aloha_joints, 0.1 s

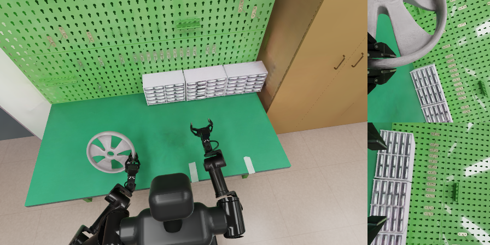R joints -12 -9 9 -87 -6 -2 -3, 651 -203 261, 98 11 14, 10 -99 8, 107. L joints 14 47 -23 -118 21 5 33, 481 243 189, 100 -5 -4, -6 -95 -30, 19. Camera -128 -49 1390, 56 -4 -83, -11 -99 -3
[0.244, 0.813, -0.410, -2.062, 0.361, 0.080, 0.585, 0.18, -0.204, -0.151, 0.150, -1.516, -0.103, -0.027, -0.045, 1.00]

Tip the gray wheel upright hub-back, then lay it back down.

[0.235, 0.772, -0.425, -1.974, 0.231, -0.102, 0.617, 0.00, -0.204, -0.151, 0.150, -1.516, -0.103, -0.027, -0.045, 1.00]
